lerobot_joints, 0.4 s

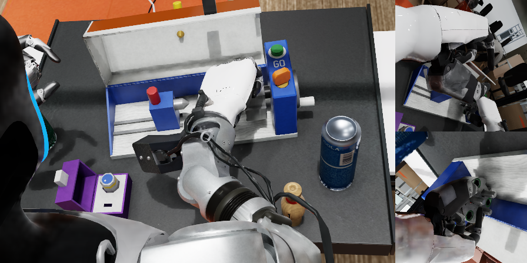R joints -34 -16 48 16 -81 48 22, 406 -96 67, 45 -20 -87, 89 15 42, 28, tips 11 83 183, 0 126 183, -11 83 117, -28 85 117, -46 87 119. L joints -11 29 20 4 -20 -18 -51, 305 116 257, 10 -99 -8, -91 -6 -41, 25, tips 6 -82 183, -4 -125 180, -16 -83 118, -33 -83 117, -51 -87 118. Camera -117 -199 740, 55 19 -81, 11 -98 -16
{"right_j1.pos": -33.6, "right_j2.pos": -15.6, "right_j3.pos": 48.3, "right_j4.pos": 15.8, "right_j5.pos": -81.3, "right_j6.pos": 48.1, "right_j7.pos": 21.8, "right_grip.pos": 29, "right_thumb_x.pos": 10.6, "right_thumb_y.pos": 82.8, "right_thumb_z.pos": 182.9, "right_index_x.pos": -0.3, "right_index_y.pos": 125.7, "right_index_z.pos": 182.5, "right_middle_x.pos": -10.7, "right_middle_y.pos": 82.5, "right_middle_z.pos": 116.6, "right_ring_x.pos": -28.0, "right_ring_y.pos": 84.6, "right_ring_z.pos": 116.9, "right_little_x.pos": -46.0, "right_little_y.pos": 87.2, "right_little_z.pos": 119.1, "left_j1.pos": -11.0, "left_j2.pos": 28.6, "left_j3.pos": 20.1, "left_j4.pos": 4.3, "left_j5.pos": -20.0, "left_j6.pos": -18.4, "left_j7.pos": -51.1, "left_grip.pos": 26, "left_thumb_x.pos": 6.1, "left_thumb_y.pos": -81.9, "left_thumb_z.pos": 183.3, "left_index_x.pos": -4.1, "left_index_y.pos": -125.0, "left_index_z.pos": 180.0, "left_middle_x.pos": -15.6, "left_middle_y.pos": -83.4, "left_middle_z.pos": 117.7, "left_ring_x.pos": -33.0, "left_ring_y.pos": -83.3, "left_ring_z.pos": 116.9, "left_little_x.pos": -50.8, "left_little_y.pos": -87.1, "left_little_z.pos": 117.9}

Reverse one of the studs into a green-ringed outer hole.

{"right_j1.pos": -33.6, "right_j2.pos": -15.3, "right_j3.pos": 48.5, "right_j4.pos": 15.9, "right_j5.pos": -81.5, "right_j6.pos": 48.5, "right_j7.pos": 22.2, "right_grip.pos": 0, "right_thumb_x.pos": 10.5, "right_thumb_y.pos": 90.4, "right_thumb_z.pos": 180.4, "right_index_x.pos": -0.1, "right_index_y.pos": 116.2, "right_index_z.pos": 179.3, "right_middle_x.pos": -10.7, "right_middle_y.pos": 82.6, "right_middle_z.pos": 116.5, "right_ring_x.pos": -28.0, "right_ring_y.pos": 84.6, "right_ring_z.pos": 116.9, "right_little_x.pos": -46.0, "right_little_y.pos": 87.2, "right_little_z.pos": 119.1, "left_j1.pos": -11.0, "left_j2.pos": 28.6, "left_j3.pos": 20.1, "left_j4.pos": 4.3, "left_j5.pos": -20.0, "left_j6.pos": -18.4, "left_j7.pos": -51.1, "left_grip.pos": 33, "left_thumb_x.pos": 6.1, "left_thumb_y.pos": -82.0, "left_thumb_z.pos": 183.3, "left_index_x.pos": -4.1, "left_index_y.pos": -125.0, "left_index_z.pos": 180.0, "left_middle_x.pos": -15.6, "left_middle_y.pos": -83.4, "left_middle_z.pos": 117.7, "left_ring_x.pos": -33.0, "left_ring_y.pos": -83.3, "left_ring_z.pos": 116.8, "left_little_x.pos": -50.8, "left_little_y.pos": -87.1, "left_little_z.pos": 117.9}
